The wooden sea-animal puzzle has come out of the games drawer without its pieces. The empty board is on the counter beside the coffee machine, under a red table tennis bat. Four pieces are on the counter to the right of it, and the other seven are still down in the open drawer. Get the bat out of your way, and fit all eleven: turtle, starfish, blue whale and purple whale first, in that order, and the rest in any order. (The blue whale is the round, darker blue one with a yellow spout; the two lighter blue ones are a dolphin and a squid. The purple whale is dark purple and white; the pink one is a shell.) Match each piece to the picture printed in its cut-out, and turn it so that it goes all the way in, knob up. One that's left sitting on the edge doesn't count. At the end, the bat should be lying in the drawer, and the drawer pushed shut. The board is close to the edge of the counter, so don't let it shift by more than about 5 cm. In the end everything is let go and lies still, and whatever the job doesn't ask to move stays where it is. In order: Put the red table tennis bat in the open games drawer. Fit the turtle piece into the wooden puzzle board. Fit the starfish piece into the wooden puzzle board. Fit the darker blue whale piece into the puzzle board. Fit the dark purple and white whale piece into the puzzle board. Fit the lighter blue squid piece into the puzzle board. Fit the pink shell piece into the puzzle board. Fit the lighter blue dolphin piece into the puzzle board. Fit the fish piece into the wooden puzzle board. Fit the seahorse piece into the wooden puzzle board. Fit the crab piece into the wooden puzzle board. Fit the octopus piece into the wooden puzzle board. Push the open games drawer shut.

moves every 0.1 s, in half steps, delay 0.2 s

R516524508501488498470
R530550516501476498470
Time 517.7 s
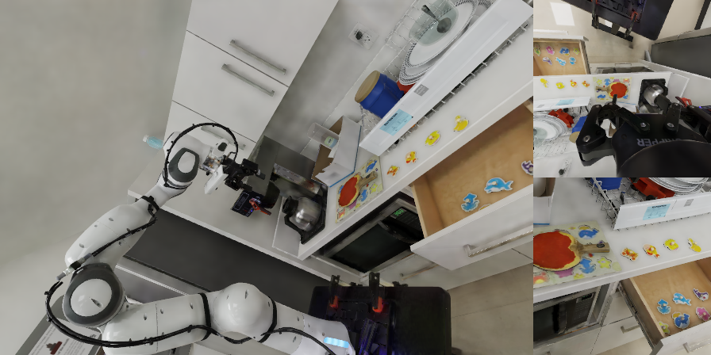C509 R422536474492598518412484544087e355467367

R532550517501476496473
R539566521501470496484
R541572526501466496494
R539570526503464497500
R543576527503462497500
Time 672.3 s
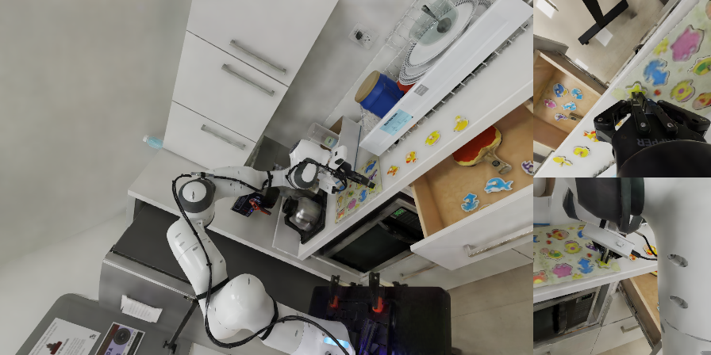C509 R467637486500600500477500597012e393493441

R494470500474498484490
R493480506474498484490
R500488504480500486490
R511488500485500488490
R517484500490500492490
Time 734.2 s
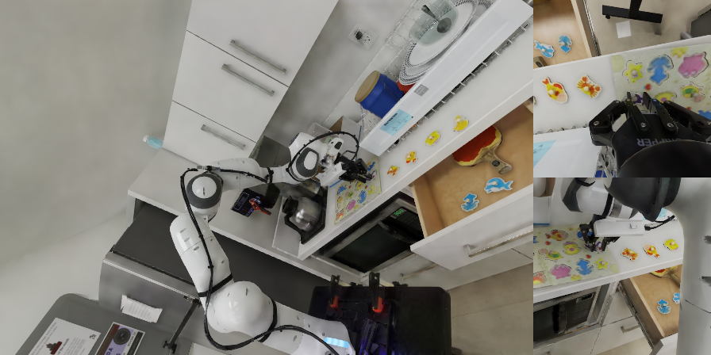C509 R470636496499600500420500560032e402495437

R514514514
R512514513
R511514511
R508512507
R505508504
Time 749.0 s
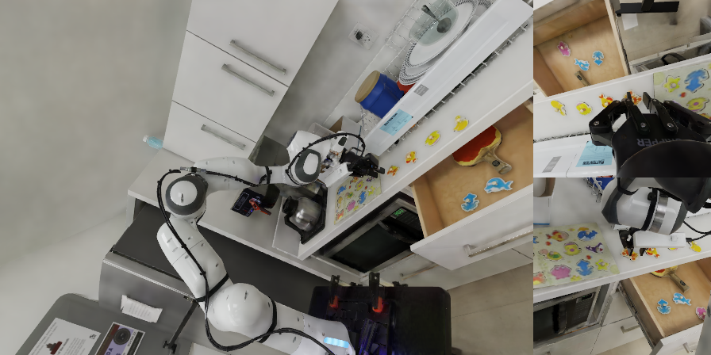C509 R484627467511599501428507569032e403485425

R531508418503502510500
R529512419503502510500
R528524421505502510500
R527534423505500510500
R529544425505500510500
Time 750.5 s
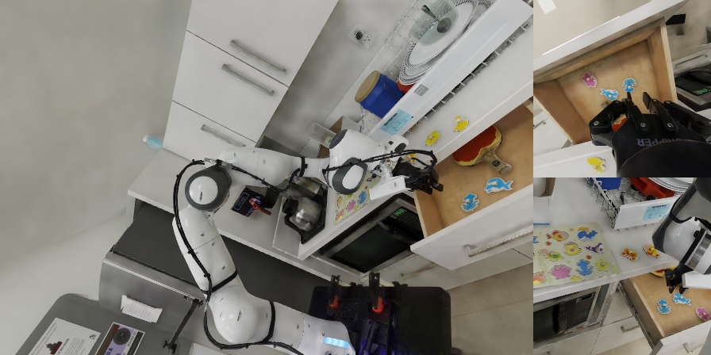C509 R495653429501600498434502575032e423499417

R525568512
R524558511
R521552512506500500500
R519548512506500500500
R519546512506500500500
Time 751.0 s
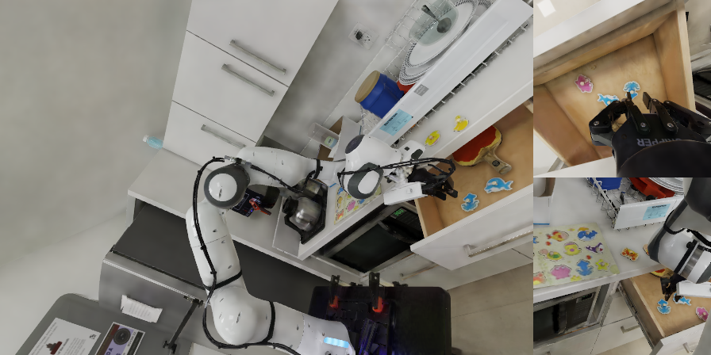C509 R496663429500600497435502576032e428507419

R517544511506500500500
R517544511506500500500
R517544511506500502500
R517542511506500502500
R515536510506500500500
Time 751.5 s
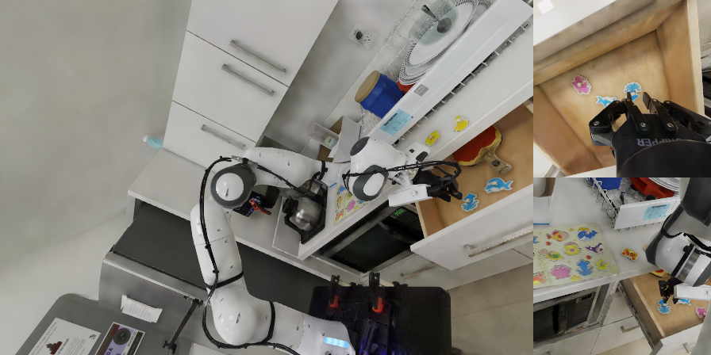C509 R497667429500600497435502576032e429510420

R515530510508500501500
R514524509508500501500
R514522509508500501500
R514520509506500500500
R514520509506500500500
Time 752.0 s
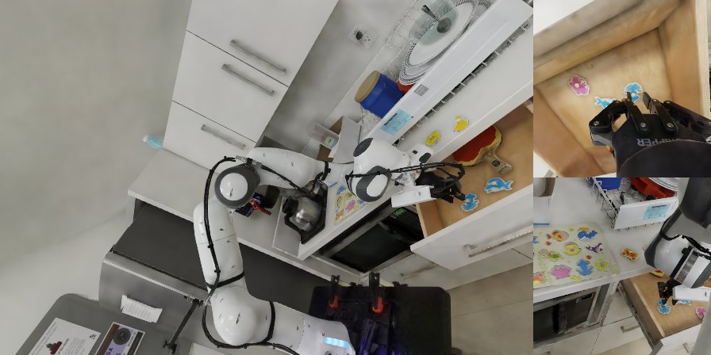C509 R497669429500600497435502576032e431513420

R512520509
R509516505
R506510502
R504504501
hold
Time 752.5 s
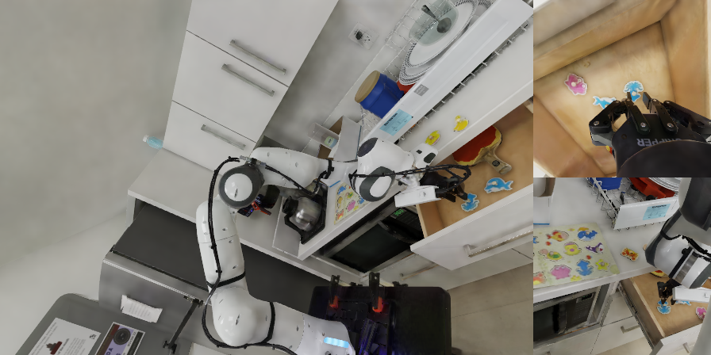C509 R498672430500600500435500576032e432515419

R499496502
R497494501
R496496499
R496496499
R496496499
R496496499
R496496499
R496496499
R499508502
R501518503
R501520503
R503528503
R505532504
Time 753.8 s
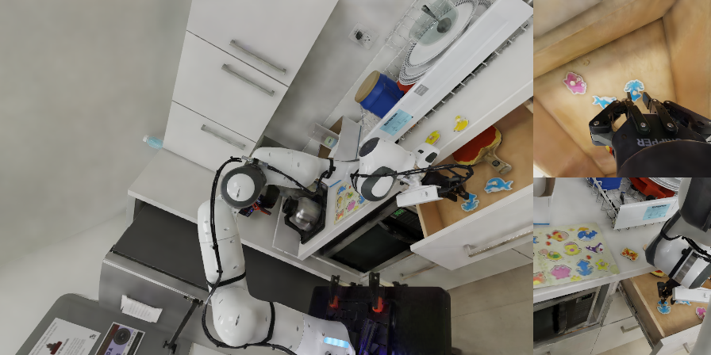C509 R499672431500600500435500576032e432516420

R509534504
R511536504
R511536504
R511534504
R511530504
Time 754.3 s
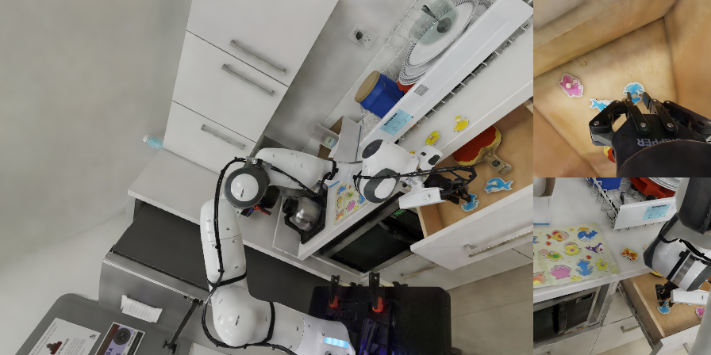C509 R498676431499600500435500576032e433518420

R512524502
R512518502
R512514502
R510514502
R510512502
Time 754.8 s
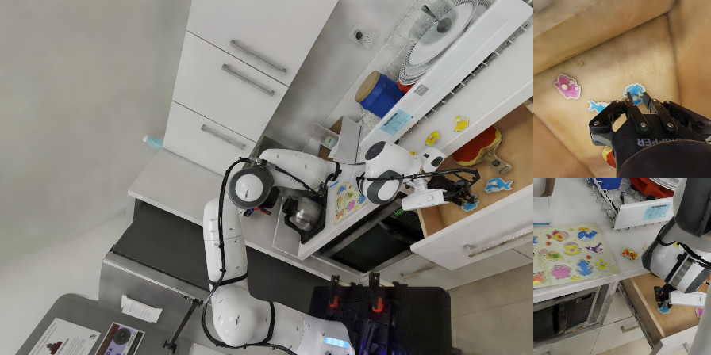C509 R498678431499600499435500576032e434521420

R508512501
R506510502
R504506501
hold
hold
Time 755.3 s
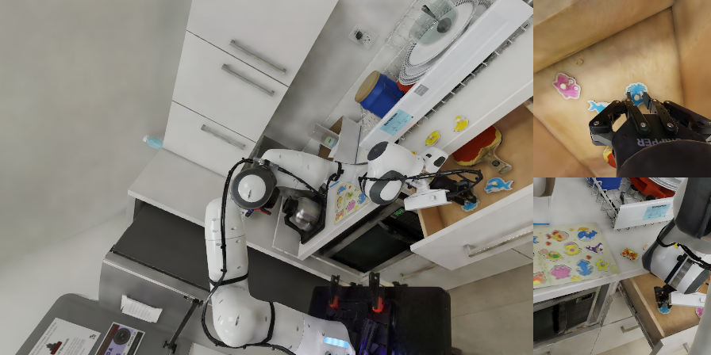C509 R499680431500600500435500576032e435522420

hold
hold
R498498499499500502468
R498498499499500502468
R498498499499500502470
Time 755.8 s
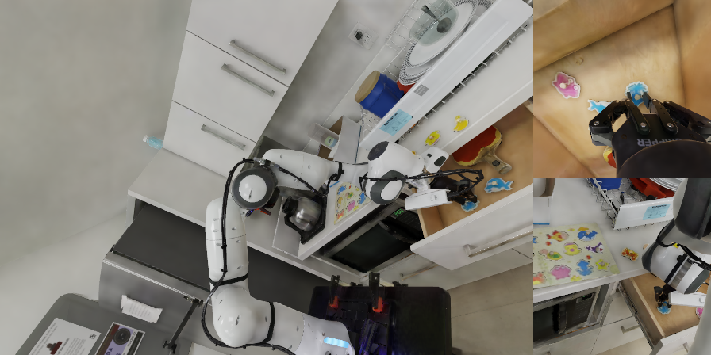C509 R500680431500600500435500576029e435522420

R494500498499500502481
R494500498499500502489
R494500498499500502489
R494500498499500502489
R494500498
R494500498
R494500498
R494500498
R494500498
R494500498
R494500498
R496500499
R496462499
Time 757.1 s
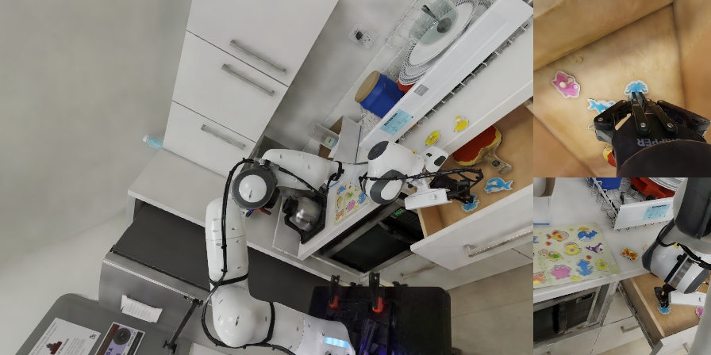C509 R500680431500600500435500576011e434522420

R496426499
R498382499503496499490
R502342501503494497490
R498318506506490496490
R494356504504490495490
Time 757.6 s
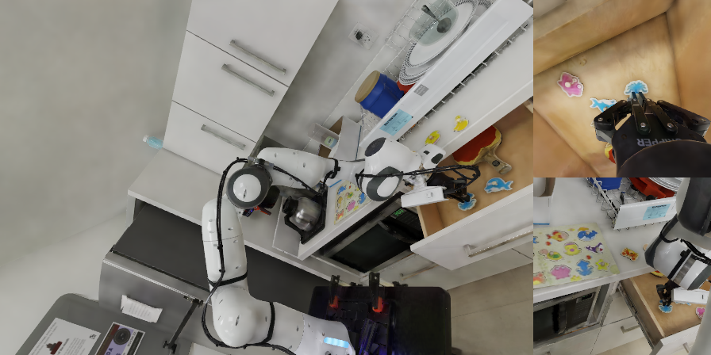C509 R500671431498600501436498577011e432516419

R487356506504488495490
R480360512503486497490
R481348523504484495490
R475344548504484495490
R469348570505484493490
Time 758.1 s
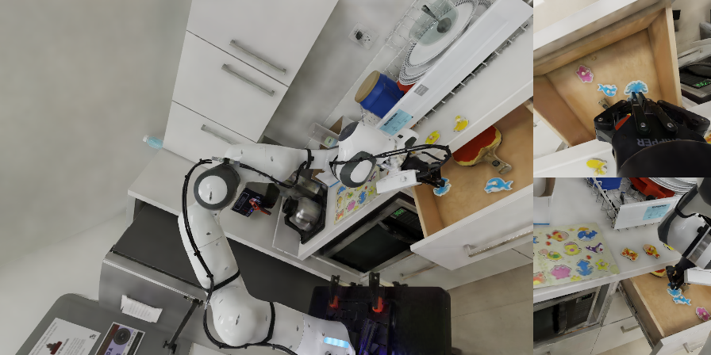C509 R500647434498600505433495574011e423498415

R462386584505486493490
R459422589503488493490
R463454580502490494490
R464474578502492494490
R464482578502494494490
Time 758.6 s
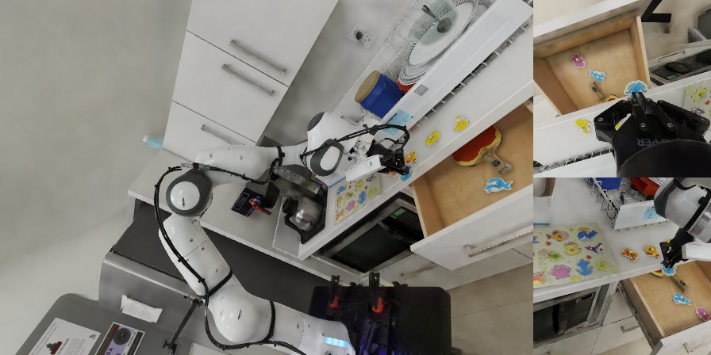C509 R494629449499600509428493569011e413487415

R460482583503494493490
R475482561501496492490
R470480561504494491490
R466480562504494489490
R457480569504494489490
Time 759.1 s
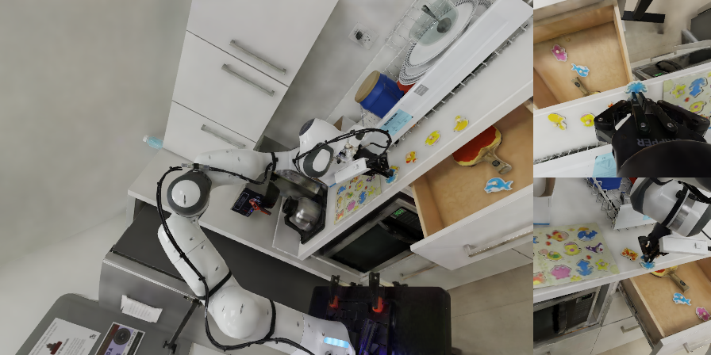C509 R485630462497600509425492566011e409486419

R467478554504496489490
R460478555504496489490
R455478556504496489490
R446478563506496490490
R459478551506496490490
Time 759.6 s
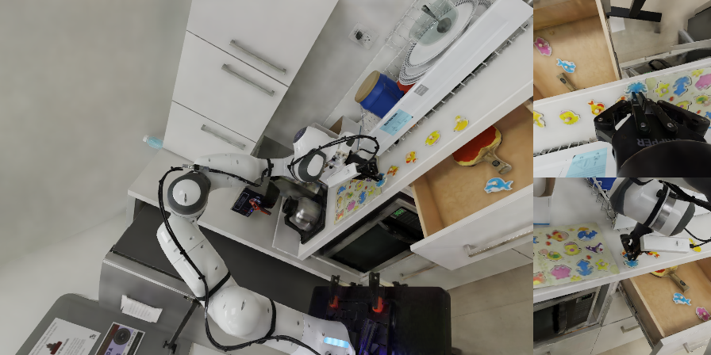C509 R477630472498599511423491564011e406485422

R453478551506496490490
R449476549506496490490
R440476556509494488490
R454476547506496490490
R452478548508496490490
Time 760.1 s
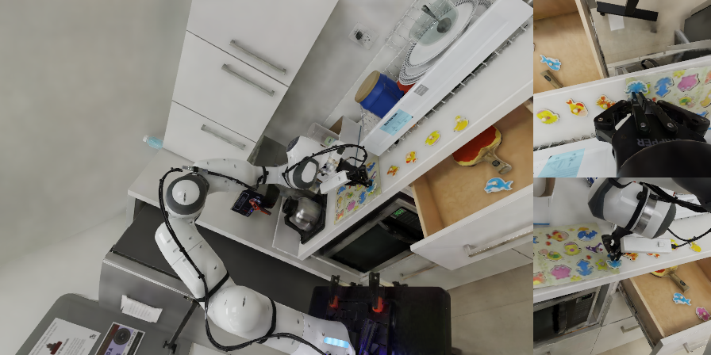C509 R466630482498599512421491561011e402484424

R455480545508496490490
R455482545508496490490
R458482544508498490490
R471482536506498490490
R483488528506500490490
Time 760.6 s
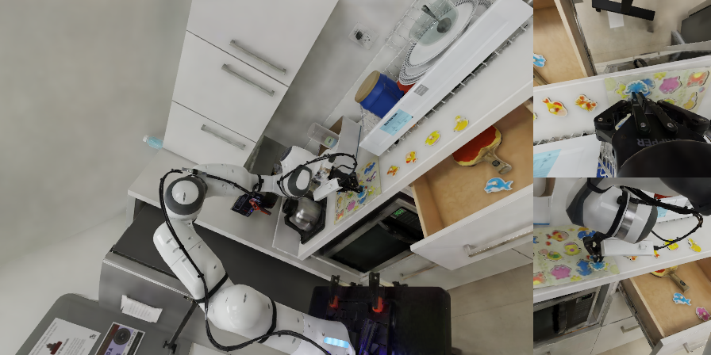C509 R455630489499599514419491558011e399483425

R492494521507500492490
R498500516507500492490
R500504517507500492490
R502506518507500492490
R504510519507500492490
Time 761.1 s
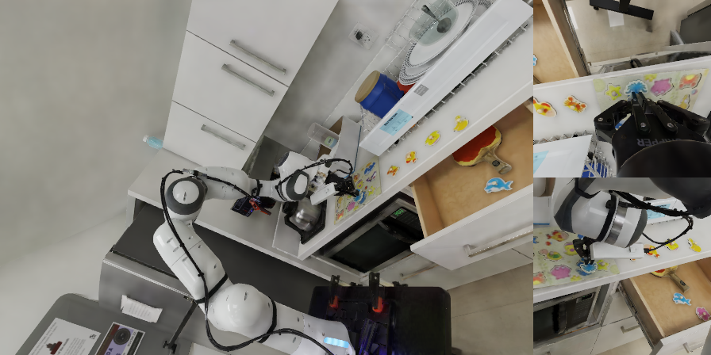C509 R451631491499599514419491558011e398484427

R505512519507500492490
R507510520507500492490
R510504519507500494490
R513498518507500494490
R515492516507500492490
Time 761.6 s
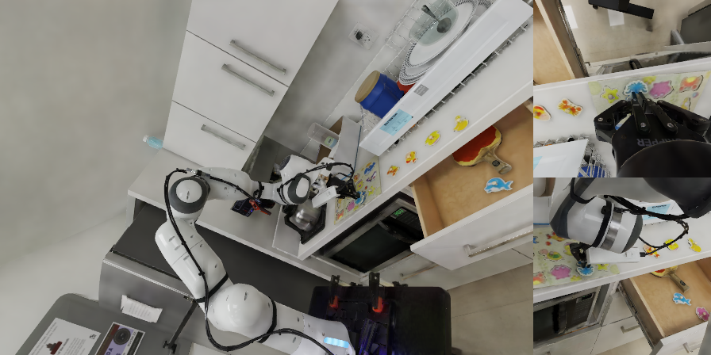C509 R449635492500599514418492557011e398485428

R517490517507500492490
R515492516507500492490
R515492516507500494490
R512494513506500496490
R507496509
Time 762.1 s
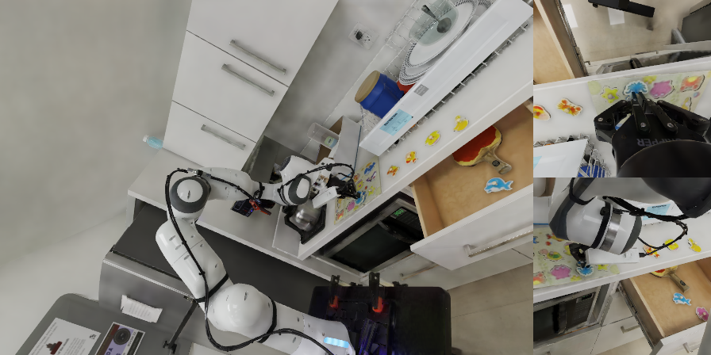C509 R450634493501599516419492558011e398485428

R507498505
R504500501
hold
hold
hold
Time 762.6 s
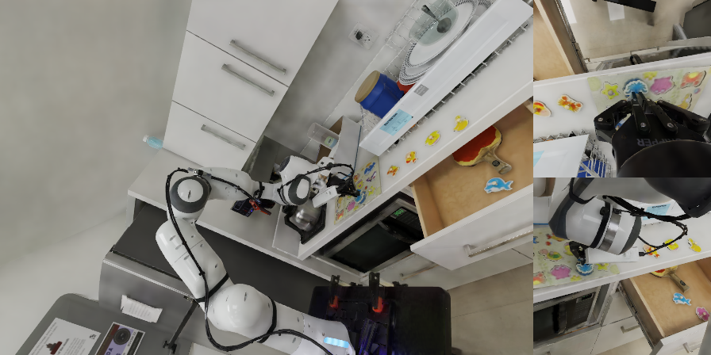C509 R451634494503598517419492557011e399485428

hold
R501504503498498499490
R503508503
R503510503
R503512503
R503512503
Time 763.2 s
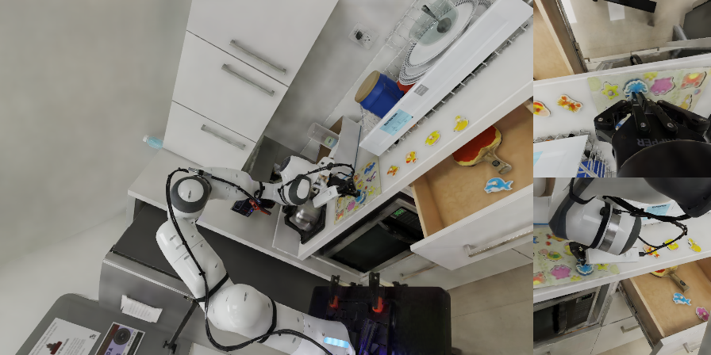C509 R451634494502599517418492557011e399485428

R503510503
R503508503
R502506505
R502502505
R503502503
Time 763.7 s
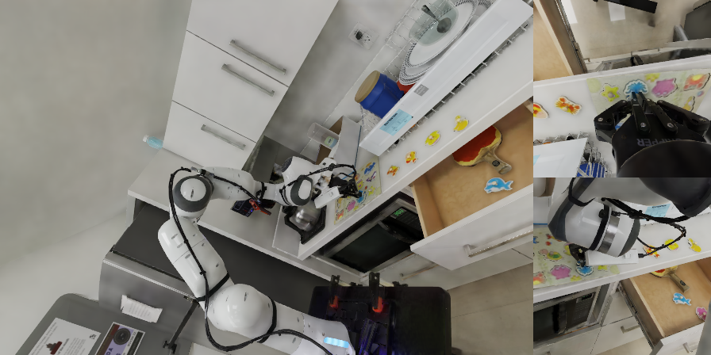C509 R451636494502599517418492557011e400486429

R501500503
hold
R502500501
R501498498
R500500496
R498500493
R499500491
R499500491
R497500490
R498498489
R498498489
R498498489
R497498490
R495498490
R495498492
R497498492
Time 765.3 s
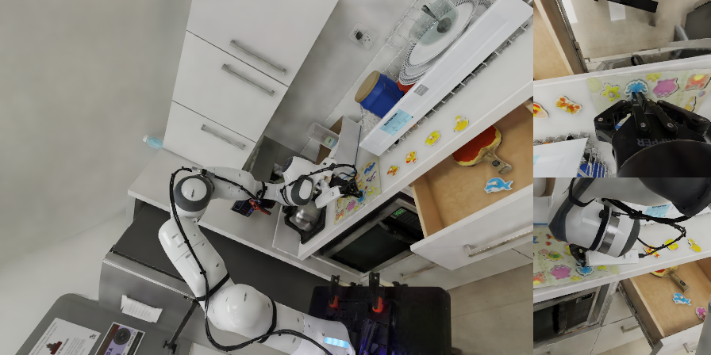C509 R452636493503599517418493557011e400487429

R496498494
R496498494
R496498494
R498496495
R499496497
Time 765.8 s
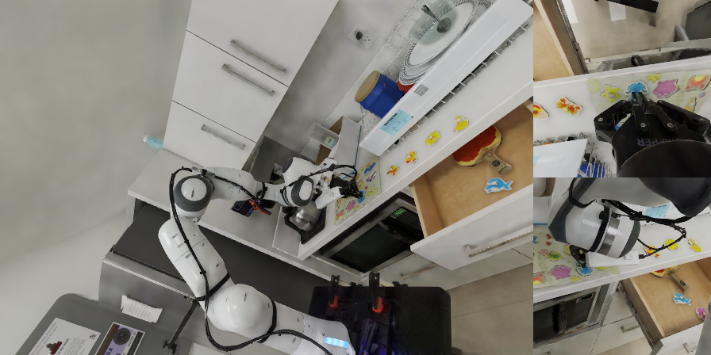C509 R451637493503599517418493557011e400487429

R498496499
R500496500
R499496502
R499496502
hold
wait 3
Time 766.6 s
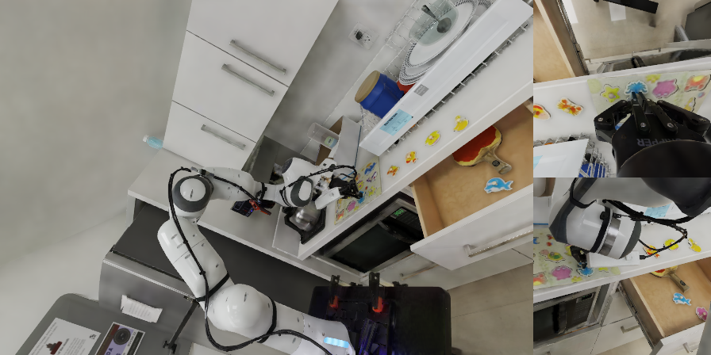C509 R451636492503599517418493557011e400486429

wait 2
R499500502500500500515
R500500500500500500515
R502490501500500500515
R502482501500500500506
R500466500
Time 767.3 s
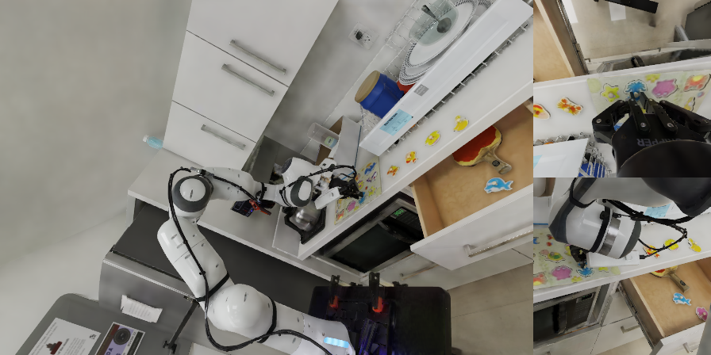C509 R451636492503599517418493557026e399486428

R501454498
R500462496
R498474493
R497490492
R497500492
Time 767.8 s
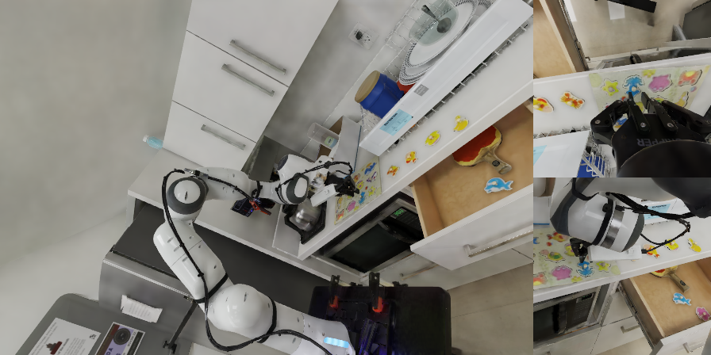C509 R452630493502598518418492556025e398483426

R498504495
R500502496
hold
hold
hold
